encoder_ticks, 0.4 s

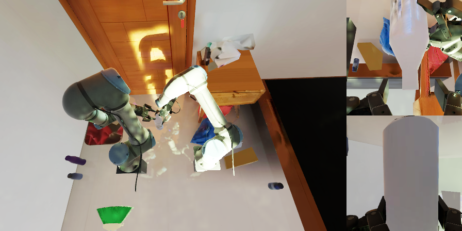R joints -57 -154 -89 -95 151 18, 342 81 274, -85 49 -17, -50 -87 0, 61. L joints -58 -105 -145 -57 46 317, 342 98 410, 0 -82 -58, 100 0 0, 63. Camera -196 -46 1429, 46 0 -89, -4 -100 -2
1400,291,1031,969,3770,2255,61,1389,857,393,1400,2575,5653,63

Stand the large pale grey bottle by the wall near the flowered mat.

1400,291,1031,969,3770,2255,21,1366,827,383,1454,2560,5629,10
